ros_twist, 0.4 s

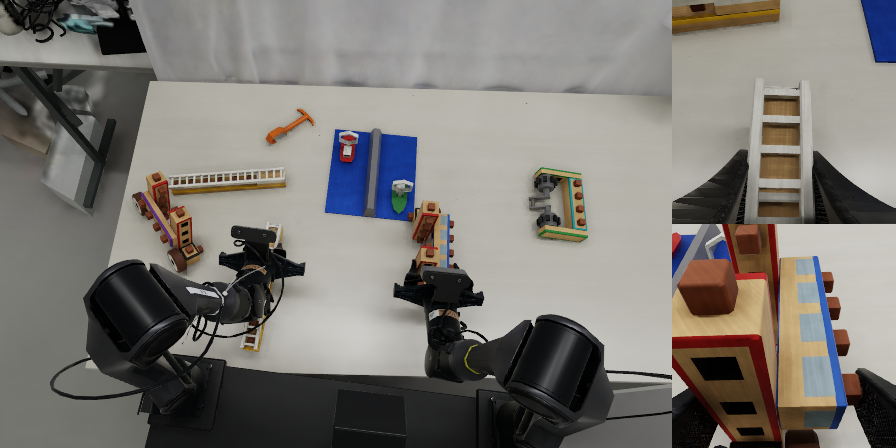R 264 -143 78, 86 2 -51, 1 -100 -1, 74. L 277 189 55, 70 -2 -71, -2 -100 0, 31. Camera -38 35 950, 39 3 -92, 11 -99 2

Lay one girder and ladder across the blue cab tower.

right_twist: {linear: {x: -0.001, y: 0.002, z: -0.002}, angular: {x: 0.00, y: 0.00, z: -0.01}}
right_gripper: {position: 0.034}
left_twist: {linear: {x: 0.000, y: 0.000, z: 0.000}, angular: {x: 0.00, y: 0.00, z: 0.00}}
left_gripper: {position: 0.000}
